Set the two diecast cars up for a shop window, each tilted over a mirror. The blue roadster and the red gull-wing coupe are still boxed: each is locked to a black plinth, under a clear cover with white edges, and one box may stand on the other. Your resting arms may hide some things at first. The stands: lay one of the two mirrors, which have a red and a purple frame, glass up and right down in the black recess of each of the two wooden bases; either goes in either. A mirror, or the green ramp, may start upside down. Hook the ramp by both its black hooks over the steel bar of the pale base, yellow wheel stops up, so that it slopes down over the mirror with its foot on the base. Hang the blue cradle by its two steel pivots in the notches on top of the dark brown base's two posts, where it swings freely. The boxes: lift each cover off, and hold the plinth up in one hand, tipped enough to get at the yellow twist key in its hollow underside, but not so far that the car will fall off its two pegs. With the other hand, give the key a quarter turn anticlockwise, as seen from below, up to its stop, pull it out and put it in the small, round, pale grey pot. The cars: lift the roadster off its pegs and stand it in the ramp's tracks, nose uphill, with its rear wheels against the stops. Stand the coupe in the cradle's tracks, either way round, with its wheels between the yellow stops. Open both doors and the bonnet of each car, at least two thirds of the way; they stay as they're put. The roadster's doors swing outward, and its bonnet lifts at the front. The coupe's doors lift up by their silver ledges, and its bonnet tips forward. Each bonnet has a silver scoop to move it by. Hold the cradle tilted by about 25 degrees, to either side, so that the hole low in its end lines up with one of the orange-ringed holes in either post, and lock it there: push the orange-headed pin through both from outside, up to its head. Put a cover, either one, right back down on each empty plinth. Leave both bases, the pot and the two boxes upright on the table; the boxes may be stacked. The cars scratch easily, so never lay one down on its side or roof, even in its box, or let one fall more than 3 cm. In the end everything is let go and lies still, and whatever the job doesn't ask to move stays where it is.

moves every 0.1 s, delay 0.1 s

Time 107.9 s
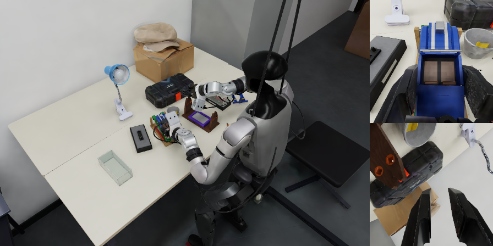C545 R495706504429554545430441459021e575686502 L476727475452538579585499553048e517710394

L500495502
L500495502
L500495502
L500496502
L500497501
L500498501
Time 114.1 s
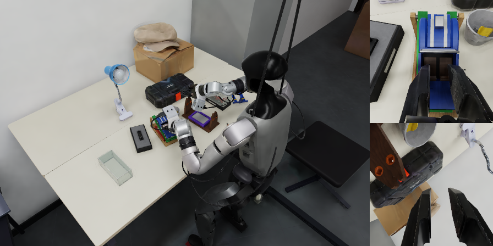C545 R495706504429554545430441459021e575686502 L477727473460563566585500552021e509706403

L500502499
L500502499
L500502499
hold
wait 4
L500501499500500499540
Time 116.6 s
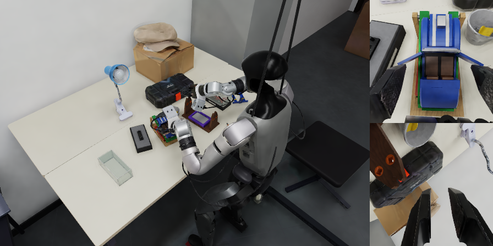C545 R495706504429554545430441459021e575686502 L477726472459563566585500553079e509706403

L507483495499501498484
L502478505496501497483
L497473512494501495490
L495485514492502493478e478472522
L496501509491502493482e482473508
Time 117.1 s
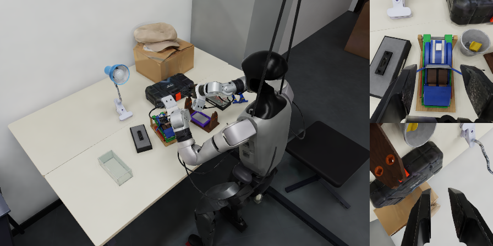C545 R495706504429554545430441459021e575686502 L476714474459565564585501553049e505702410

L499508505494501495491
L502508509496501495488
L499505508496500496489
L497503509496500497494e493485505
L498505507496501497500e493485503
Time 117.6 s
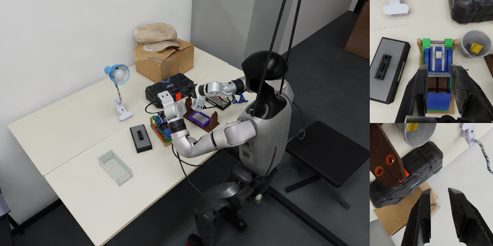C545 R495706504429554545430441459021e575686502 L474714478463572559585501553025e501694414

L498505507497501496500
L500504509497501496500
L496503506497500497500
L498503503497500498500
L500503501
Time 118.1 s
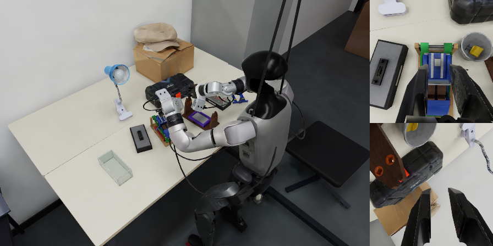C545 R495706504429554545430441459021e575686502 L473715481466575556585500552025e499690416

hold
hold
hold
hold
hold
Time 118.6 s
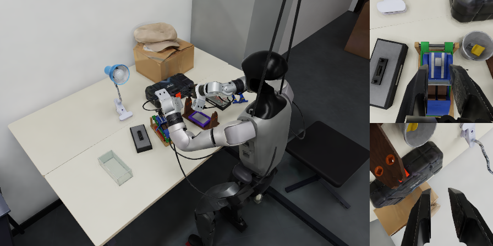C545 R495706504429554545430441459021e575686502 L473715481466576555585500552025e498689417

hold
hold
L499505502
L498508503
L496509503
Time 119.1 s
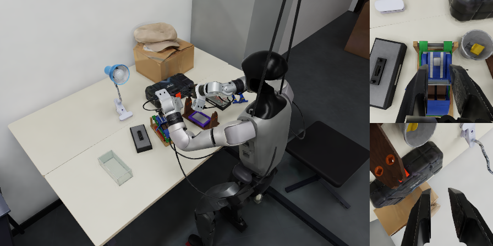C545 R495706504429554545430441459021e575686502 L473716481467577555586499552025e498689417

L496509502
L497510502
L497510502
L497509502
L497507501
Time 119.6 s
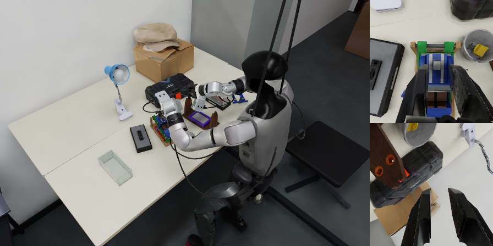C545 R495706504429554545430441459021e575686502 L472720482467576555586499552025e499690418

L497505500e499499496
L498503499
L499502499
hold
hold
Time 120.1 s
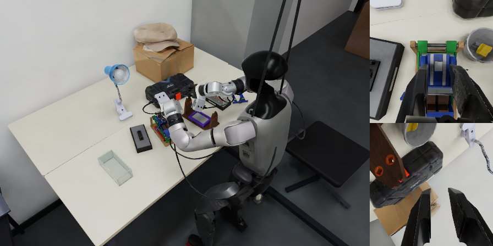C545 R495706504429554545430441459021e575686502 L472722483467577555585500552025e499690417

hold
L499499500501500500476
L499499500501500500476
L499499500501500501490
L499500499500499501492
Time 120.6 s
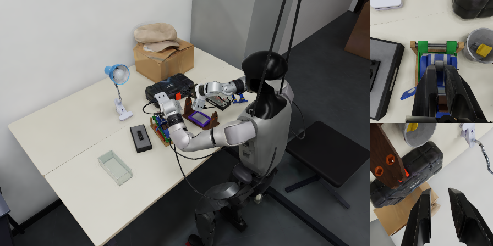C545 R495706504429554545430441459021e575686502 L472721483467576555585499552010e499690417

L499500500500499501492
L500500500500500500492
hold
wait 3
L501498499506500504492
L501496498512500507492
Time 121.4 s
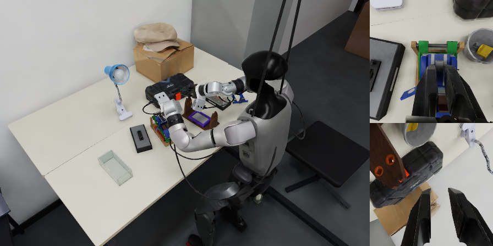C545 R495706504429554545430441459021e575686502 L471721482466575556585500553009e499691416

L502494499516500510492
L502494499517501511492
L502495499517501512492
L503495498517501512492
L503495498517501511492
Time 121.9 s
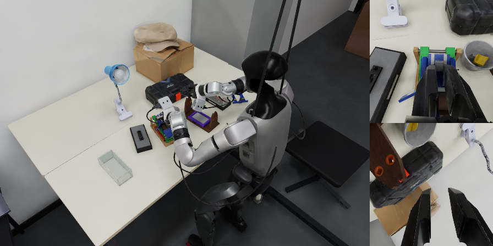C545 R495706504429554545430441459021e575686502 L472720482456554572585499553009e503698405

L503495497517501511492
L503496497517501512492
L503496497517501512492
L504496497517501512492
L504497497517500512492
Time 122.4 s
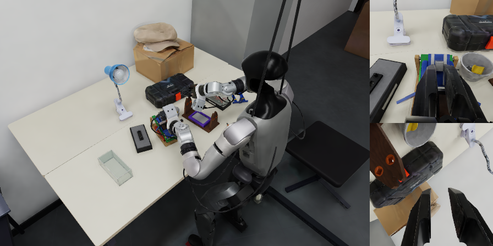C545 R495706504429554545430441459021e575686502 L473718480450526583585498552009e511705396

L504497497517500512492
L504498496517501513492
L504498496516501513492
L505499495516501513492
L504500496510500508492
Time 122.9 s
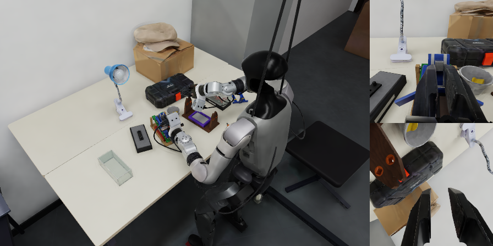C545 R495706504429554545430441459021e575686502 L473717479448495585585498552009e519711396

L504501497505501504492
L504500499
L504500500
L503500500
L503500500
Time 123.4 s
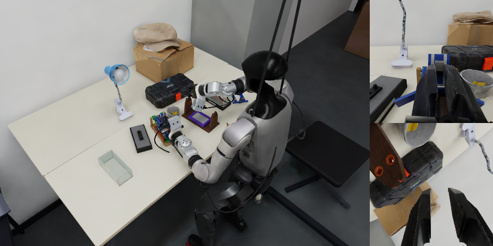C545 R495706504429554545430441459021e575686502 L473717478448487584585499552010e521713398

L503500500
L503501501
L502500501
hold
hold
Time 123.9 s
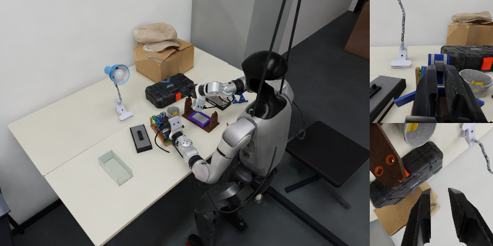C545 R495706504429554545430441459021e575686502 L474717478449487585585499552010e521713397

hold
L500500500500500500516
L500500500500500500516
L500500500499500500512
hold
L500502500
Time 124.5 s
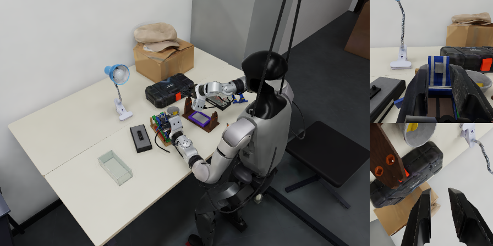C545 R495706504429554545430441459021e575686502 L474716478449486585586499551024e521713397

L500503500
L500502500
hold
hold
hold
hold
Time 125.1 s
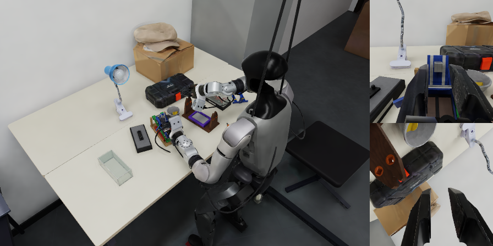C545 R495706504429554545430441459021e575686502 L474717479449487585586500551024e521713396

L502503485499499499500
L504505470498498498500
L503500472
L491494474498498497500
L481495472496497495500
L475498467493497493500
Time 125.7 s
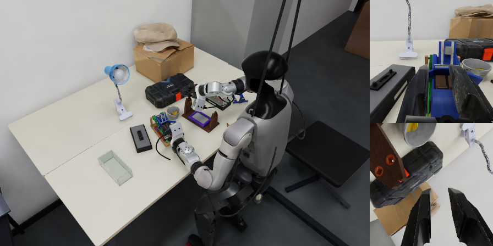C545 R495706504429554545430441459021e575686502 L474719468447494584585501553024e523710388

L475499468493496492506
L474499466493496492506
L481498476495497494500
L482497480496497495512
L483497480496497496512
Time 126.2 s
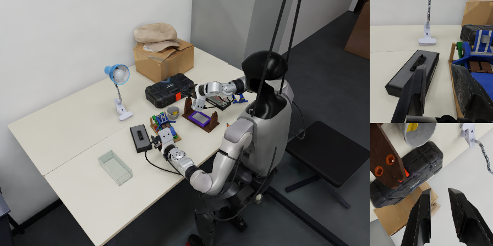C545 R495706504429554545430441459021e575686502 L465721455444510582582499557033e520702379

L480499475495496495518
L479498474495496495512
L476498470494495494513
L472499465493495494508
L470499463492495494512e496485493
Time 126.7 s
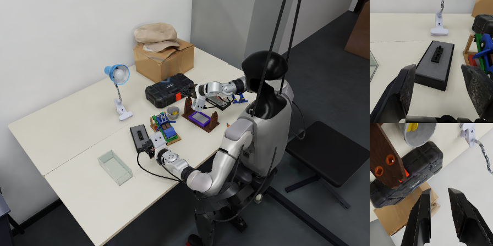C545 R495706504429554545430441459021e575686502 L458722445442522579580498559057e518695375

L470499463492494494508
L471499464492494494514
L473498465493495494510
L472498463493494494511
L472497463493494494507
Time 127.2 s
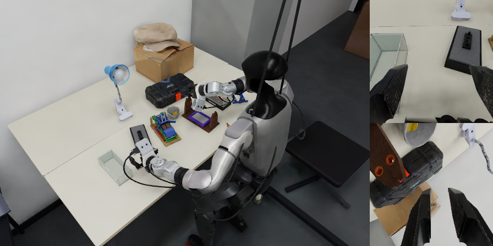C545 R495706504429554545430441459021e575686502 L448724430442539572577498563077e515689373

L476496471495495496500
L480496474496496497500
L482497476496496497500
L484497477495496497500
L486497480496496498500
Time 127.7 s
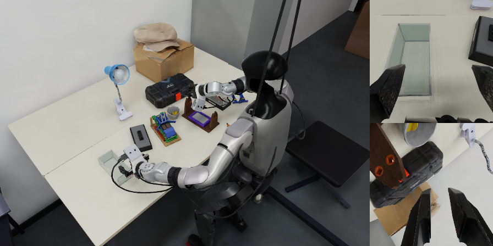C545 R495706504429554545430441459021e575686502 L441724420442548566575498567082e512685375

L488497483497497499500
L489496485497497499500
L490496486497497499500
L490496486497497500500
L490496487498498500500
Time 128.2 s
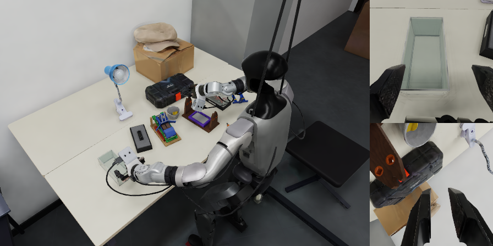C545 R495706504429554545430441459021e575686502 L438725416443553562573498568082e510684376

L490495487497498500500
L492495489498498500500
L495495491
L495495493
L495494494
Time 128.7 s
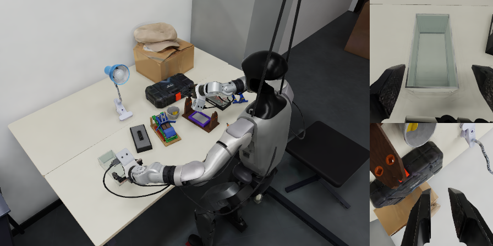C545 R495706504429554545430441459021e575686502 L436725414444556561573498569082e509684378

L495494494
L496494495
L496495496
L497496497
L498497499
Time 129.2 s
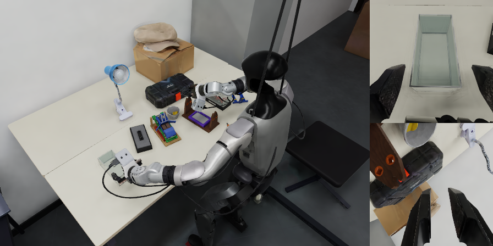C545 R495706504429554545430441459021e575686502 L436725412443556560572499569082e509683377

L499497500
hold
hold
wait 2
L497509504
L494515507
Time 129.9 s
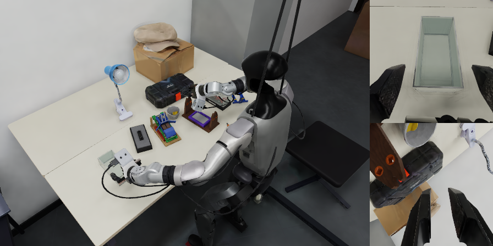C545 R495706504429554545430441459021e575686502 L435724412442555560572499570082e508683378

L493520506
L496522502497500499500
L498516500497500499500
L498513500
L499512502
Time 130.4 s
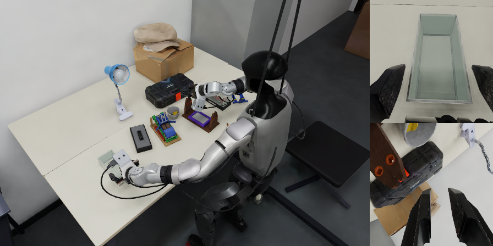C545 R495706504429554545430441459021e575686502 L432729415441554560571499570082e506688383

L499513503
L499512503
L499512503
L499512503
L500510502
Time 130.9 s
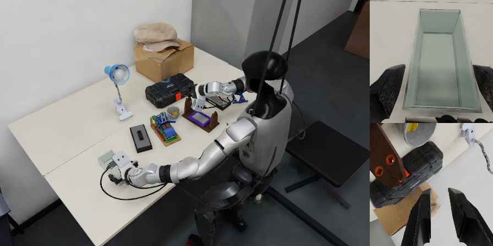C545 R495706504429554545430441459021e575686502 L430732416441554560571499570082e505690386

L501507501
L502505501
L502505503
L502504503
L502504503
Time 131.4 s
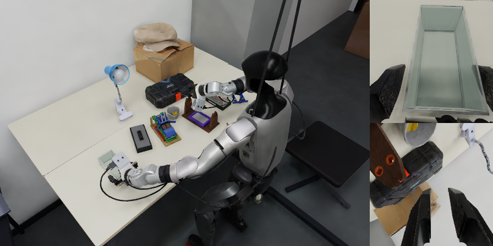C545 R495706504429554545430441459021e575686502 L430733416441554560571499571082e504690388

L502503502
L501502502
L500501502
hold
hold
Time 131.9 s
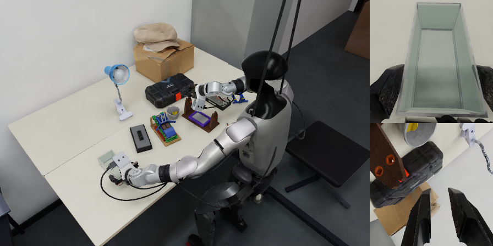C545 R495706504429554545430441459021e575686502 L431734417442555560572500570082e504691388

hold
hold
L500500500500501500460
L500500500500501500460
L500500500500500500460
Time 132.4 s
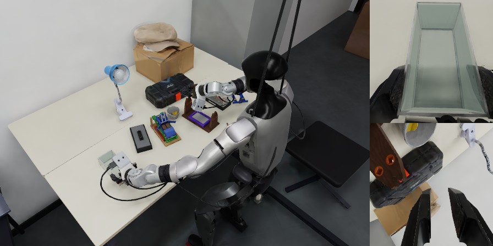C545 R495706504429554545430441459021e575686502 L431734417442555560572500569068e504691389

L500500500500500500460
L501500500500500500460
hold
hold
hold
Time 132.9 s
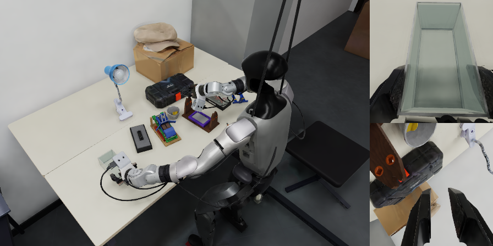C545 R495706504429554545430441459021e575686502 L431734417442555560572500569068e504690388

hold
L500488500
L499476500
L499472502
L496470505503500503490
L502474519503504504490
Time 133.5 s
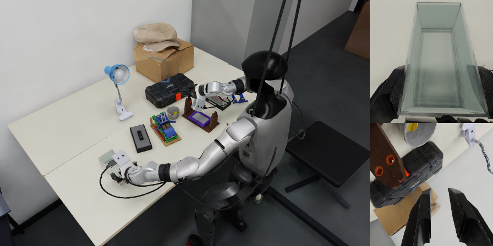C545 R495706504429554545430441459021e575686502 L432730415444558559572499569068e505687385

L507477531503507503490
L510478538503510503490
L510476538503510503490
L510474537502509504490
L511474537502509504490
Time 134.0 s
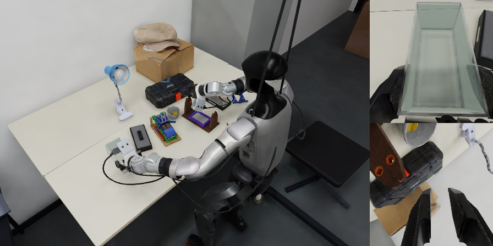C545 R495706504429554545430441459021e575686502 L437725427451558565579498561068e505685383

L512475538502510503490
L512476539502510503490
L511478536502509503490
L512484536502509503490
L512488538502510503490
